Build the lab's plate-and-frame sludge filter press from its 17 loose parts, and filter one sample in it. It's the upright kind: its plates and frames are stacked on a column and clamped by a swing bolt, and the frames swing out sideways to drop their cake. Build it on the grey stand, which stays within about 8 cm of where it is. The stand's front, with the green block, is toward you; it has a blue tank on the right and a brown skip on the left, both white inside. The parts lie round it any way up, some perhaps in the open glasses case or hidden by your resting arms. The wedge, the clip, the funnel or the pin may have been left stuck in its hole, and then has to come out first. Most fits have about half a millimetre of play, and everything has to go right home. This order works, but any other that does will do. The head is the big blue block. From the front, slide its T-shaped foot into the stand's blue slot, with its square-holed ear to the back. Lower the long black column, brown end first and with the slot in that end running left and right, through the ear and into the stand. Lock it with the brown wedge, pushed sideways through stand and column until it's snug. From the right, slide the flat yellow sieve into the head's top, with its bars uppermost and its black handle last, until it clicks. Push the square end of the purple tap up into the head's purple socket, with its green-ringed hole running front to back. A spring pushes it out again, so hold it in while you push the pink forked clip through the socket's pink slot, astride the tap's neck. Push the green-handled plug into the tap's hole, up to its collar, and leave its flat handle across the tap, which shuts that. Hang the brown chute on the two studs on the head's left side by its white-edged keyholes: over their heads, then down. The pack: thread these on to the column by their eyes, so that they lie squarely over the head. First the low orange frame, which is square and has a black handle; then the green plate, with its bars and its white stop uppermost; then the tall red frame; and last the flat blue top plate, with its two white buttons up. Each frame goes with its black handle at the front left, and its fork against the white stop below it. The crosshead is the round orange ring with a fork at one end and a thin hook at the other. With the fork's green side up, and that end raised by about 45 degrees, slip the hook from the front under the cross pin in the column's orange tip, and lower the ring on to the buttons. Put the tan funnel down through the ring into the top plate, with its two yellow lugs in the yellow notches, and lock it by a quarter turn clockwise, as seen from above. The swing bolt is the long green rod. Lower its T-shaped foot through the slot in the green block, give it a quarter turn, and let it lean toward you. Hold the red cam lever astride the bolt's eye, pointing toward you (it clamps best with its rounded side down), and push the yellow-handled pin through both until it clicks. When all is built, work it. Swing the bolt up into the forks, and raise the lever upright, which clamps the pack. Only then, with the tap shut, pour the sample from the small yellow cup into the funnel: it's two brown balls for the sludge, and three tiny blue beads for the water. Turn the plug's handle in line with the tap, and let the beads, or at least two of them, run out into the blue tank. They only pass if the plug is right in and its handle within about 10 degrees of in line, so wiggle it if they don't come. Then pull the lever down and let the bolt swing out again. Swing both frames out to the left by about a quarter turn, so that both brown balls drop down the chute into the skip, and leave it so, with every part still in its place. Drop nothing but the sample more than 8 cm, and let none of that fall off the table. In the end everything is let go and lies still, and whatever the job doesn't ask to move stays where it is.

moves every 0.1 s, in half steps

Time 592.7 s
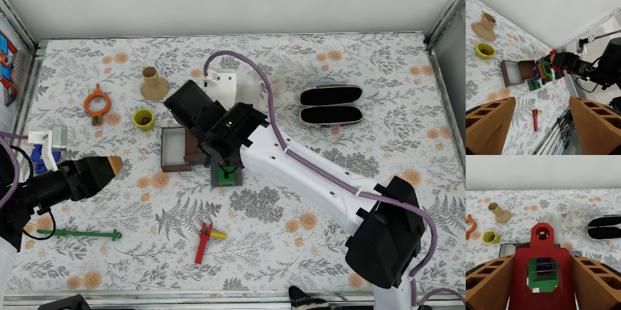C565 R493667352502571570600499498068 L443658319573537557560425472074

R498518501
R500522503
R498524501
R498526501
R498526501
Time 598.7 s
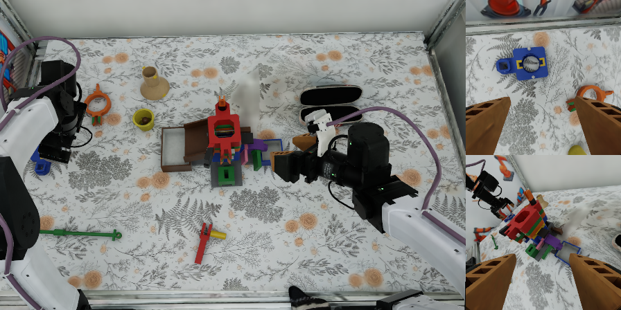C565 R524676334425541552566541563075 L396697354460590518516487598089

R496504488508476514500 L472516481476480515500
R496510491505478514500 L474516477478482513500
R499516491504480512500 L475514479478484513500
R500520490503480510500 L475516479478484513500
R499516491501482509500 L476514480478486513500
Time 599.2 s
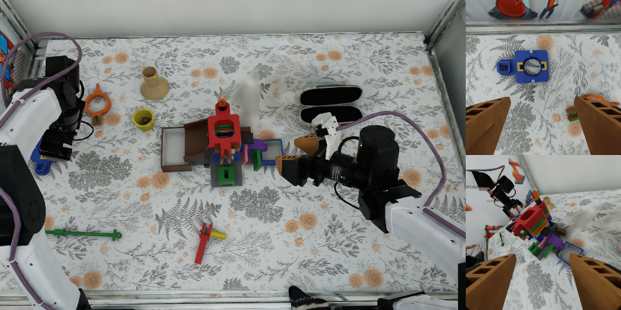C565 R526677333419534548558543569075 L394699355457589511508491599089

R495510493500486507500 L479512478479490512500
R493510493499488506500 L483510473481492511500
R491512494498490504500 L483506473483494510500
R494514495497492502500 L484506474483496510500
R495516496496494501500 L485506476483496510500
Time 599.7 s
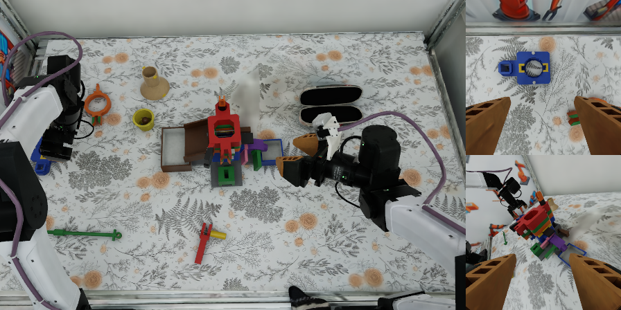C565 R526676333416531545555543572075 L394700355455589509506493600089

R498514497 L487508478484498509500
R499508498 L492506481487498507500
L495502486492498503500
L497500492
hold
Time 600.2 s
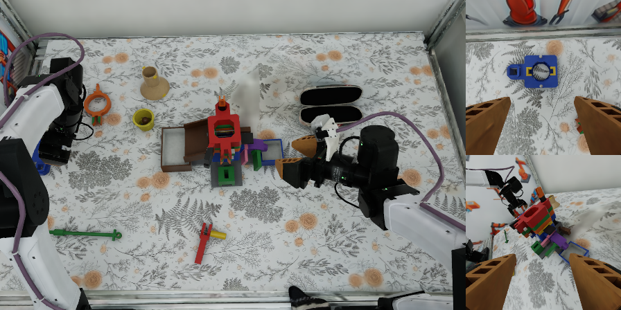C565 R525678332415532543553544572075 L392700352452587502504500600089

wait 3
L494516502
L487530499500498500500
L487530499
L486538500
L486540500501498502500
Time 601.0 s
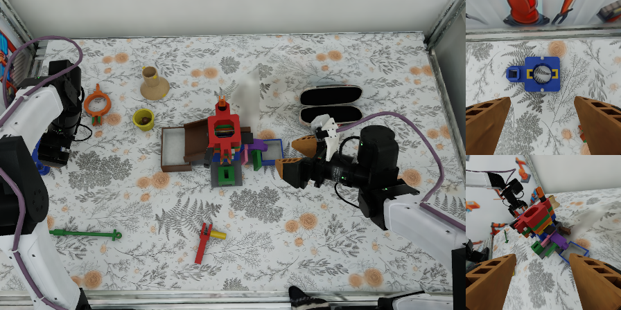C565 R525678332415532543553544573075 L390703351452587500503501600089

L488538501
L487536502
L487532502
L487530502
L488526501
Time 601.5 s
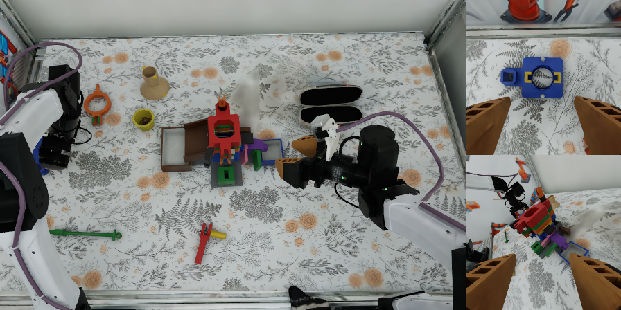C565 R525678332415532543553544573075 L388707351451587500501501600089

L490528500
L490528503
L488530501
L491526501
L494520499
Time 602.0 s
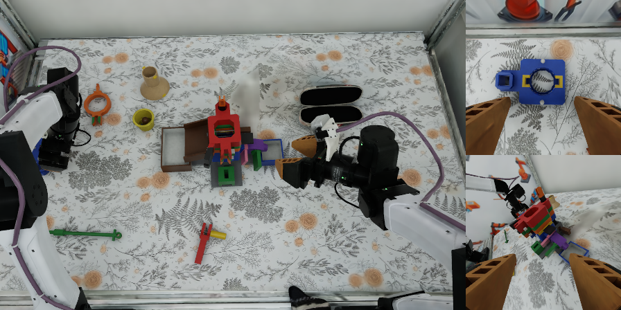C565 R525678332415532543553544573075 L387709352451587500500501600089

L497516500
L497516500
L499514498
L499514498
L499512498
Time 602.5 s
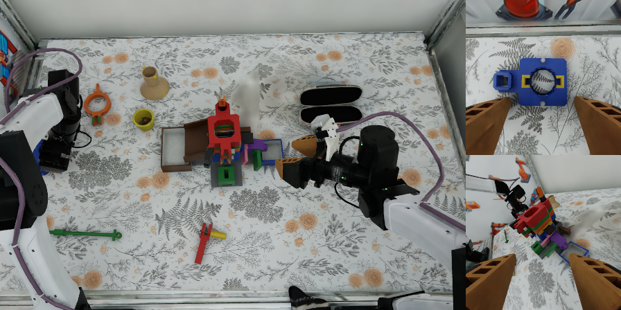C565 R525678332415532543553544573075 L387711351451587500502501600089

L498506501
L500502503
hold
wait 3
L499502498
L499504498500502500500
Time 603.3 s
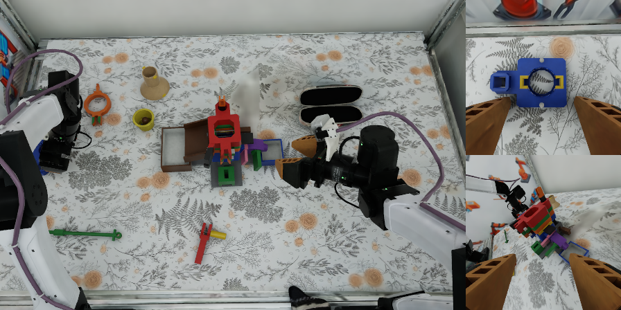C565 R525678332415532543553544573075 L386711352451587501502500600089

L499504498
hold
hold
hold
L500502497500500497466
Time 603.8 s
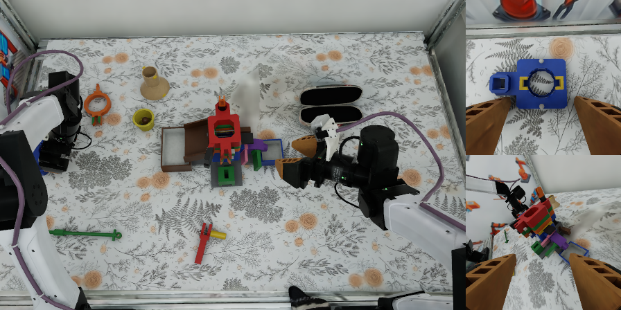C565 R525678332415532543553544573075 L386712352450587501503500600082

L500502497500500497466
L503502498500500497482
L504502499500500497489
L504502499500500497489
L504502499500500497489
L504492499
L503480498
L503462498
L503442498
L503424498
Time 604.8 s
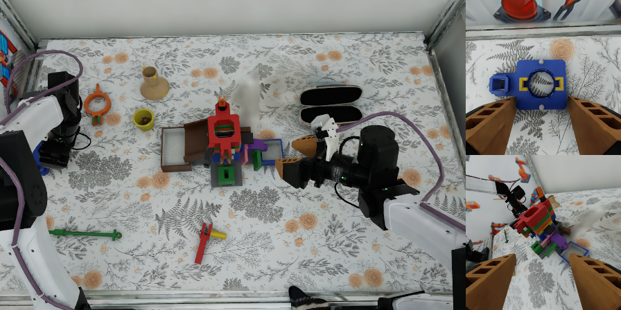C565 R525678332415532543553544573075 L386711351450587500503502600068

L504404499
L502408506
L500418510508500501490
L500434507508500501490
L500444507506500501490
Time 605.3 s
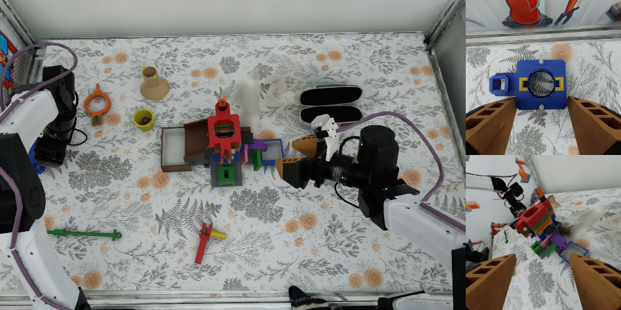C565 R525678332415532543553544572075 L386706350451587499503504600068

L500446510508500501490
L501446512508500501490
L498450511508500501490
L499464508507500503490
L500484503
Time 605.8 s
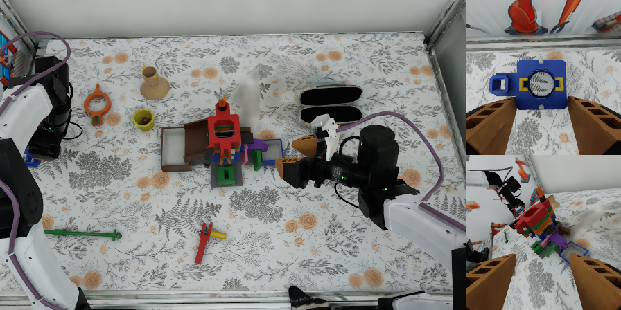C565 R525678332415532543553544572075 L386699352451587502503499600068

hold
L500506497
L500506500
L500506500
L500506500
L500506500
L500506500
L499506498
L497506500
L497506500
L516486498498514501490
L535466497498530501490
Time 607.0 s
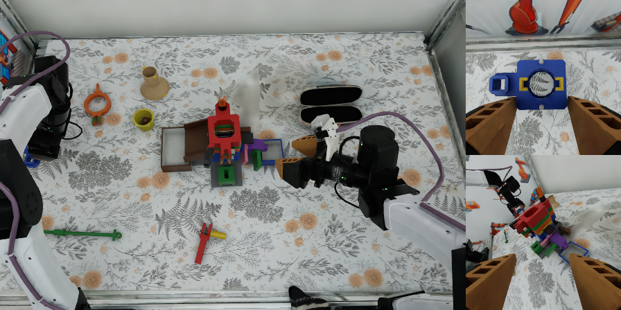C565 R525678332415532543553544572075 L386699351451587502505501600068

L549452497498544501490
L561436503504554502490
L564434511507558500490
L563444512507560500490
L564454513506560498490
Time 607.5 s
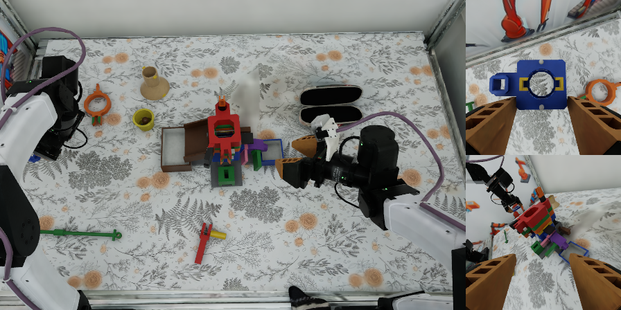C565 R525678332415532543553544572075 L395690349452586513531503595068

L569460514505560497490
L572460518505562494490
L573460516505562494490
L573460516508562494490
L575460515508562494490
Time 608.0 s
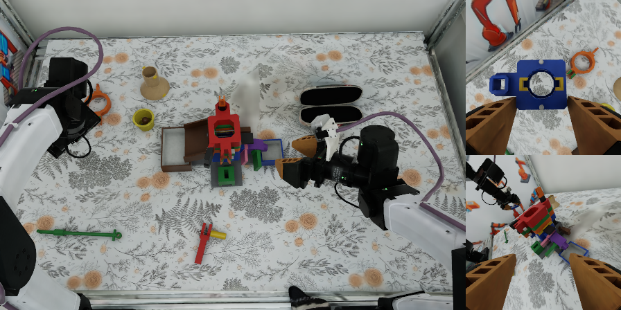C565 R525678332415532543553544572075 L407683348460587528564505577068

L576460517508562494490
L577460519508564494490
L578462516508564494490
L579464515509564491490
L579462515509564491490
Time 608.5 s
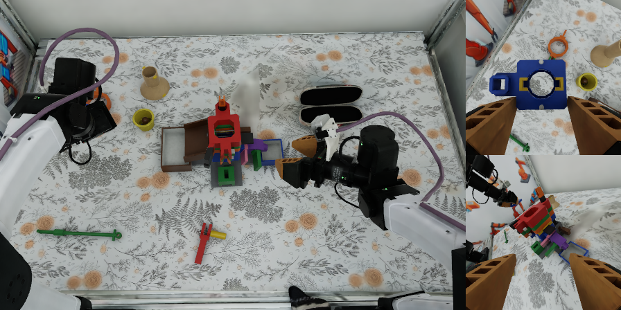C565 R525678332415532543553544572075 L418677348472588538586505551068

L582462515509564491490
L585462516509564491490
L586460514510566490490
L586456514510566490490
L585450513513566491490
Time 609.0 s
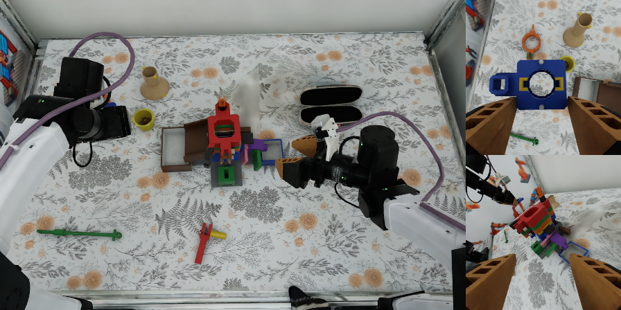C565 R525678332415532543553544572075 L429675347487589543598505519068

L586448514513566491490
L588442513513566488490
L588438513513566488490
L590440509512566489490
L591444506509568489490
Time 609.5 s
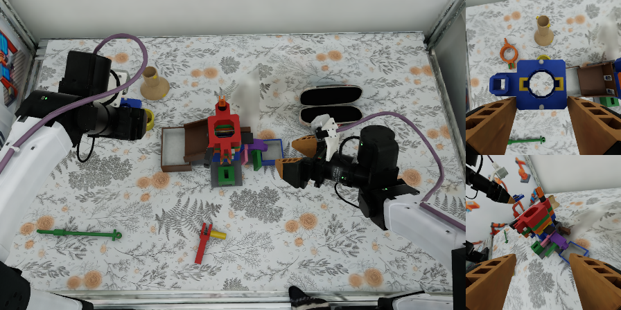C565 R525678332415532543553544572075 L440669348503589546599505485068

L591450504509568489490
L590458502506568488490
L592466501505568489490
L593472500502568489490
L593476500500568490490
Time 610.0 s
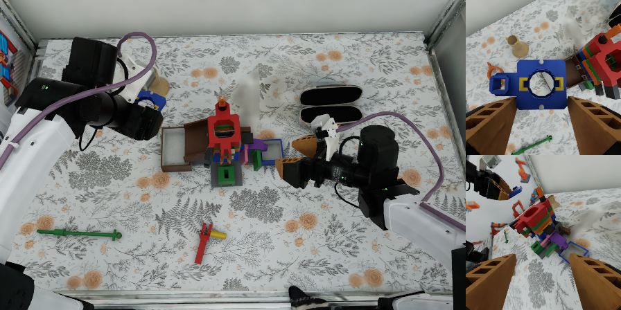C565 R525678332415532543553544572075 L452663348519588543588504452068

L594480497500568490490
L593480495500568490490
L591480494499568488490
L591480494499568488490
L592482491499568488490
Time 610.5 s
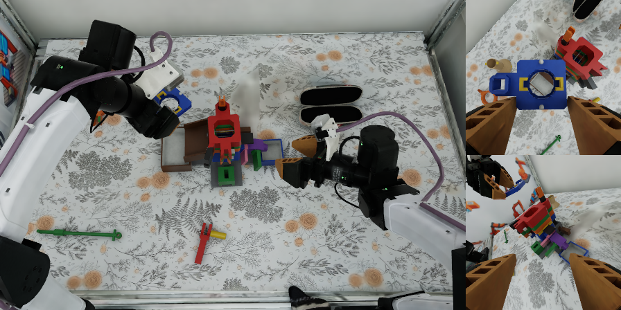C565 R525678333415532543553544572075 L464660348532589533566504425068

L592484488498570487490
L592486484496570488490
L590488482496568488490
L589492480496568488490
L584496477493564487490
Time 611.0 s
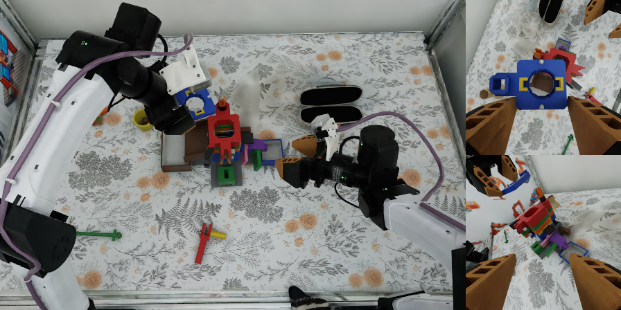C565 R525678333415532543553544572075 L475658348540589522539505408068

L568498478492552486490
L560504477492546486490
L555506478492540486490
L556504479492538486490
L556506482492534486490
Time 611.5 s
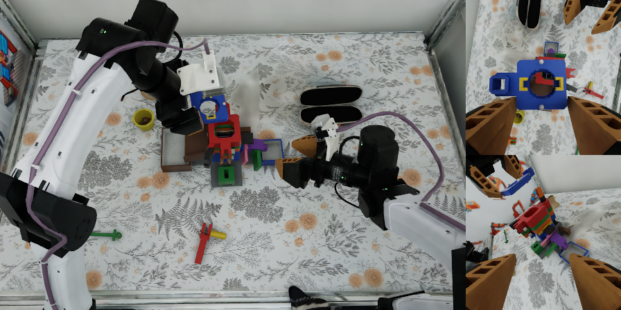C565 R525678333415532543553544572075 L482658348543590511516504401068

L550506481492528486490
L542510483492522486490
L536512484492518486490
L533514488493514483490
L533516488491512484490
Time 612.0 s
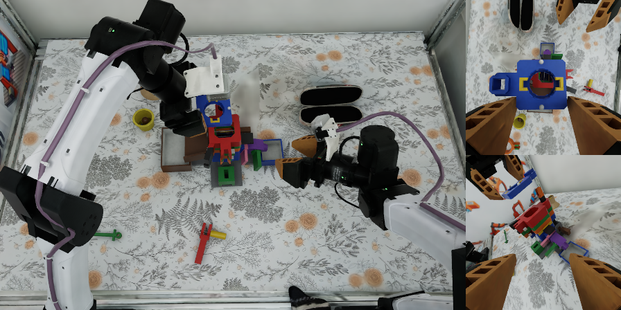C565 R525678333415532543553544572075 L483660346543590507509503400068

L533514488491512484490
L534504493496510483490
L534502493496510483490
L534502493496510483490
L535500494496510483490
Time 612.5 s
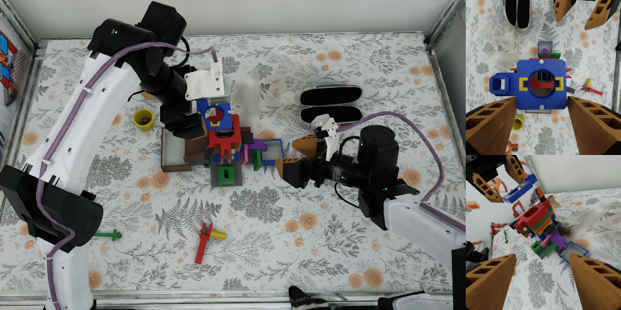C565 R525678333415532543553544572075 L484661346543590505508502400068

L534500496496508483490
L528502497497506485490
L519504499497504490490
L510504500498502494490
L504500502
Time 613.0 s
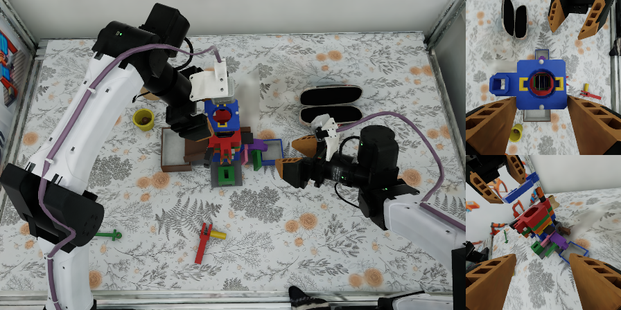C565 R525678333415532543553544572075 L488661345549587502504500400068

hold
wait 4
L498502501
L498504501
L500506500
L499508498
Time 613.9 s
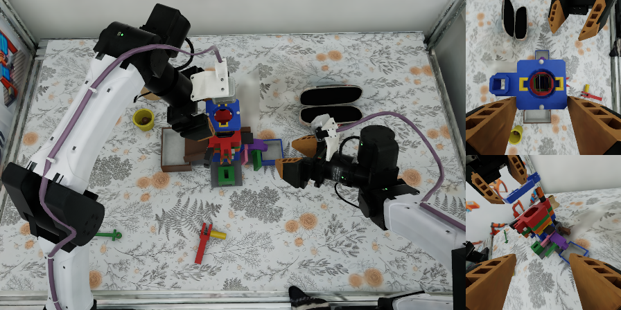C565 R525678333415532543553544572075 L488662345550587502504500400068

L499510498498500501490
L499506498
L500506497
L500508497
L500506497
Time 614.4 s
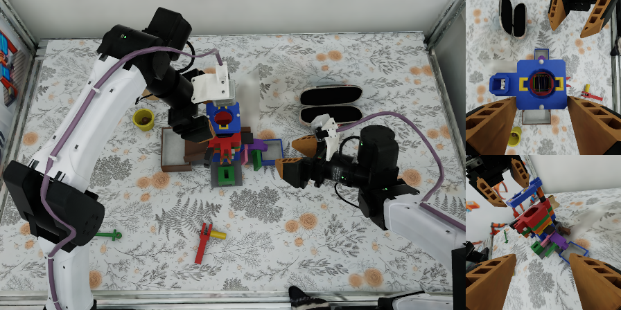C565 R525678333415532543553544572075 L488664345549587501504499400068

hold
L500496497
L499496496
L499496496
L499496496
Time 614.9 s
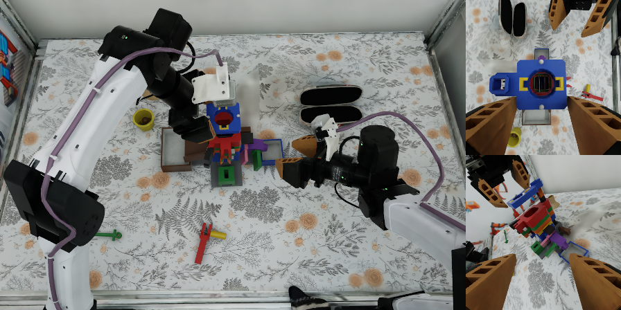C565 R525678333415532543553544572075 L488665345549587501504499400068

L498494497
L499492498
L499492498
L499492498
L499492498
L499492498
L499490498
L499490498
L497492500
L496494498
L497498500
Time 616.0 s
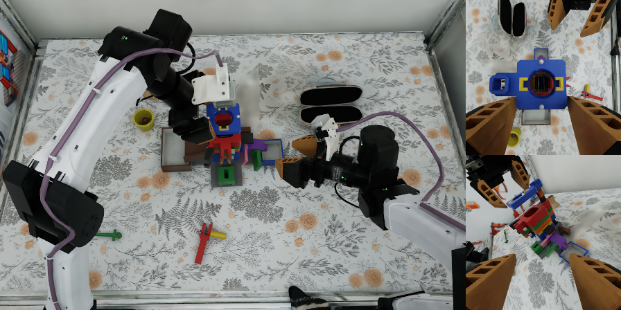C565 R525678333415532543553544572075 L488665345549587501504499400068

L497504500
L500508503
L500510503
L498512501
L498512501
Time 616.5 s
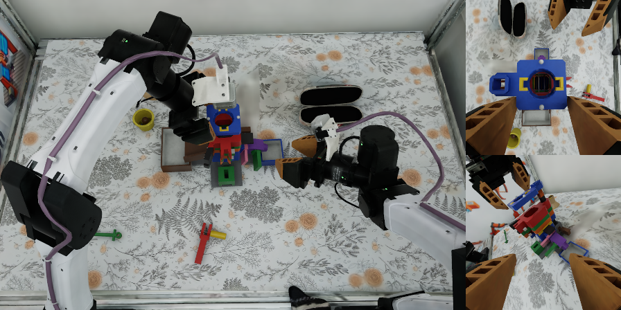C565 R525678333415532543553544572075 L488666345550587502504500400068

L497512500
L497512500
L497512500
L497512500
L496510498
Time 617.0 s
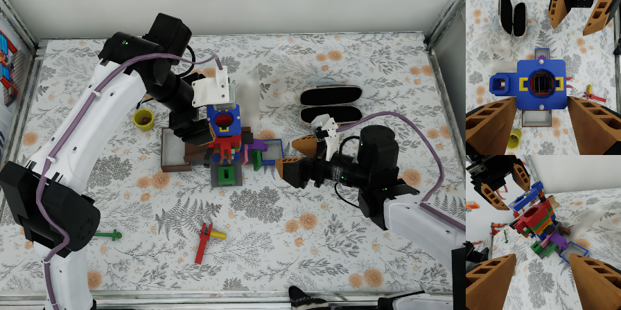C565 R525678333415532543553544572075 L488666345550587502504500400068

L496510498
L496508498
L496506498
L496504498
L496504498
L496504498
L496504498
L497504500
L497504500
L497504500
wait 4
L500506500
L498510501
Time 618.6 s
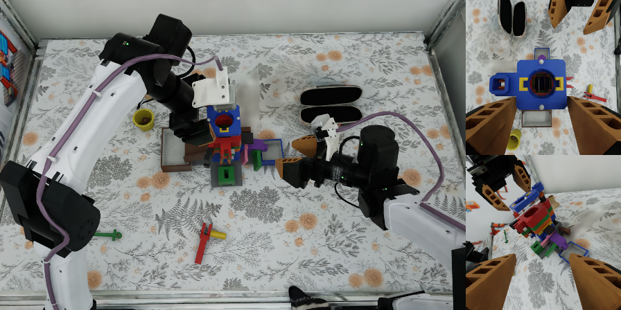C565 R525678333415532543553544572075 L488667345550587502504500400068

L498514501
L498516501
L501516502
L501514502
L501510502
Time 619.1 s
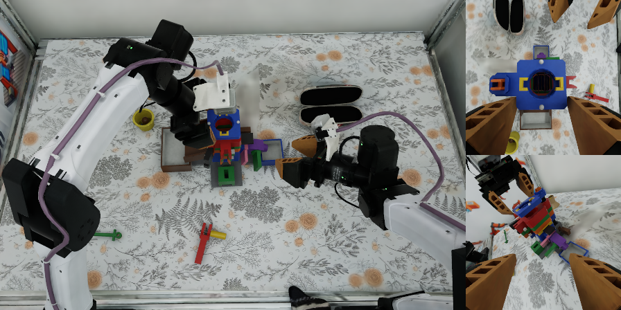C565 R525678333415532543553544572075 L488671345549587501504499400068

L501510502
L500510500
L500510500
L498508501
L498504501
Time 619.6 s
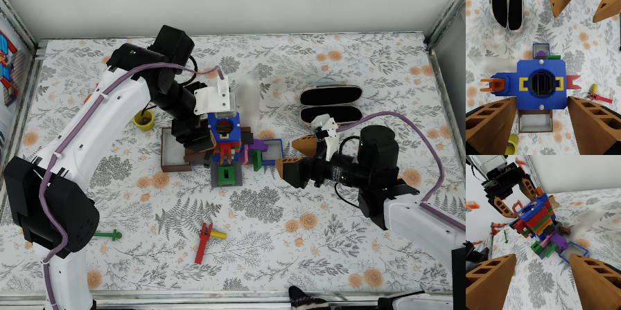C565 R525678333415532543553544572075 L488673345549587501503499400068

L500504500
L500504500
hold
hold
hold
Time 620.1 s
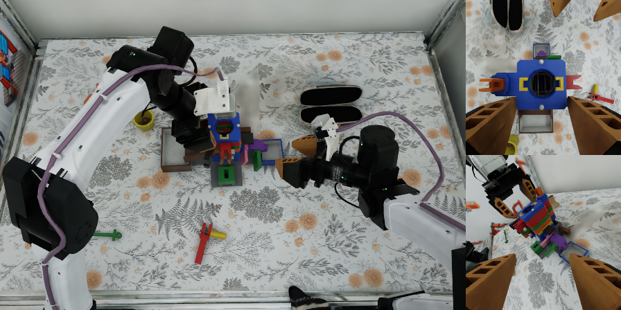C565 R525678333415532543553544572075 L488674345550587502503500400068

hold
L501500502500500500514
L501498502500500500507
hold
hold
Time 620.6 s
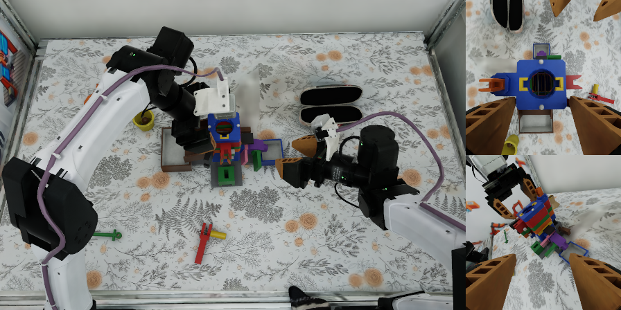C565 R525678333415532543553544572075 L488674345550587502503500400075

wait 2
L494488502
L491480501
L484468502
L480456502
L457458511505492497513
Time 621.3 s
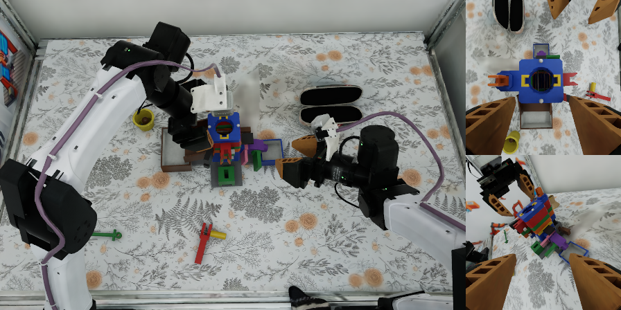C565 R525678333415532543553544572075 L486671345549587502503500400077

L440464516505484494513
L424478525506476488507
L420488530510472486500
L431496537514470482500
L438504547518470480500
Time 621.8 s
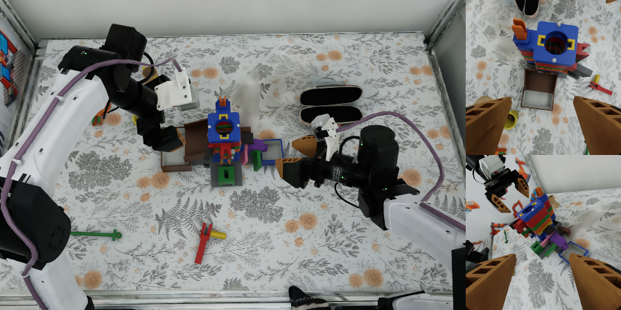C565 R525678333415532543553544572075 L469672347550586509520499402087

L440504553519468479500
L440502557522468479500
L438500561522466479500
L438500561524466478500
L438500561525466480500
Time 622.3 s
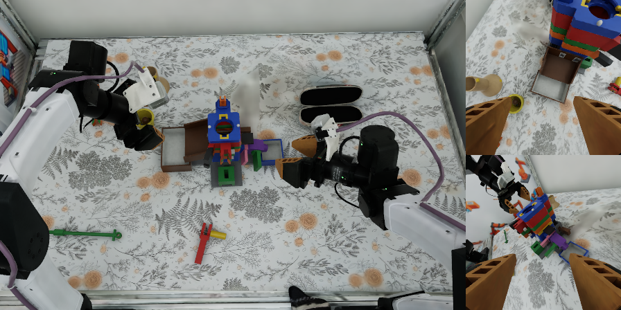C565 R525678333415532543553544572075 L454679354553581524540501409087

L435502561525466480500
L434500562525466480500
L432498563526466481500
L432498563526466481500
L432500563526468481500
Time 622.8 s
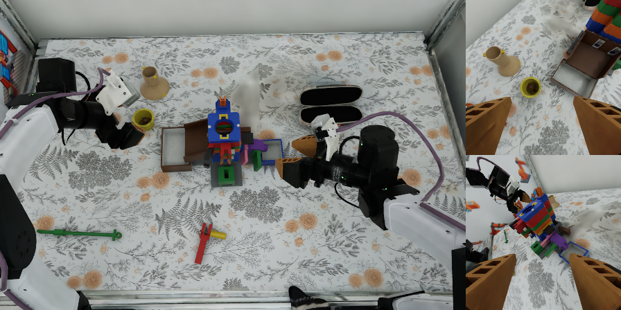C565 R525678333415532543553544572075 L441686360552576539558502419087

L431502564526468481500
L452494554524478485500
L453504551520476486500
L448518552518476484500
L435532554517470483500
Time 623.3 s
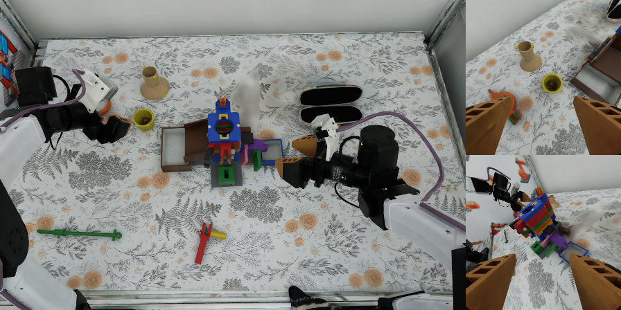C565 R525678333415532543553544572075 L430687366549568555571505430087

L444530545512476486500
L444534545512476486500
L444532550515476487500
L439538549517474486500
L443538543513476488500
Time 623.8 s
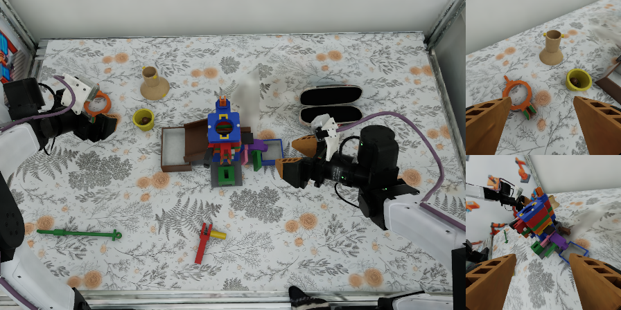C565 R525678333415532543553544572075 L416696372542563566583502445087

L452530539513478488500
L461520538515484490500
L467520533514486492500
L471522528511488492500
L475520523510488493500
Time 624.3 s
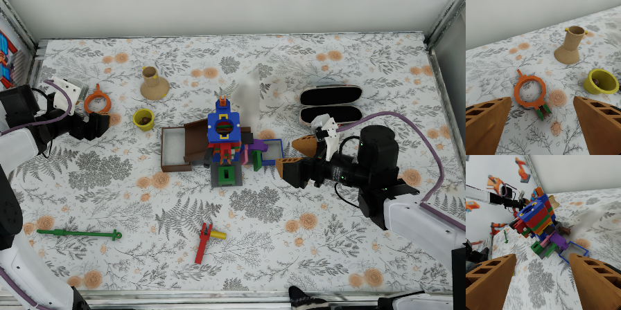C565 R525678333415532543553544572075 L410700376538559572588500453087

L478518521508490494500
L478518521509492496500
L478520521508492497500
L477522519507492495500
L480518517507492495500
